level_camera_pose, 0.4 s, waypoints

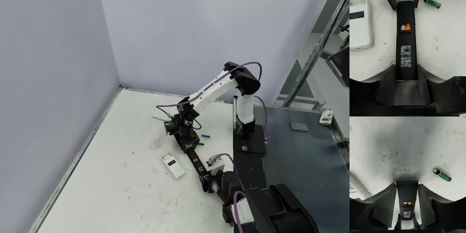R 73 803 544, 3 99 16, 90 -10 42, 38. L 140 808 405, -38 38 84, 91 -1 41, 40. Camera 826, 1 73 68, 100 -1 0
R518701386503599516590490542038 L535702351462538584591499541040

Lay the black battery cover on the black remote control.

R519701384503599516590491543056 L535708347461547579590501543020
